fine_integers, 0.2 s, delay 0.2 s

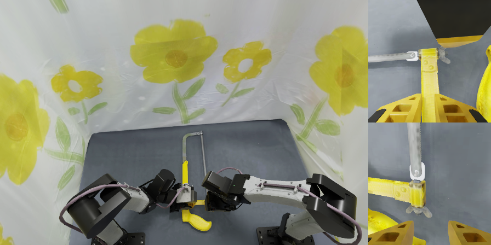R 114 -57 40, -1 26 -97, 0 -97 -26, 30. L 142 24 31, -4 -83 -56, -100 6 -2, 10. Camera -107 47 950, 57 0 -82, -4 -100 -2
11429,-5737,3990,-28781,-29,207,3015,14202,2426,3053,15704,-16818,8587,1042

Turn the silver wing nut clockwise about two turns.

11422,-4190,4673,-28504,-31,211,3048,14039,4100,592,16792,-17053,7879,1042
